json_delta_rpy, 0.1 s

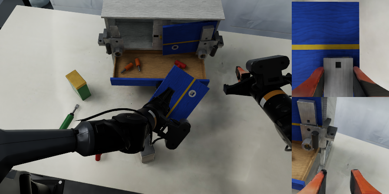R 388 -225 220, 88 21 -42, 28 -95 10, 32. L 275 -8 127, 58 -19 -80, -66 47 -59, 32. Camera 6 -3 704, 47 6 -88, 14 -99 1

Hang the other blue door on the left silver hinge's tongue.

{"right": {"position": {"x": -5.7, "y": 3.8, "z": -7.1}, "rotation": {"roll": -1.8, "pitch": 5.9, "yaw": 0.9}}, "left": {"position": {"x": 7.1, "y": 12.2, "z": 5.5}, "rotation": {"roll": 4.8, "pitch": -3.1, "yaw": -5.0}, "grip": 0.18}}
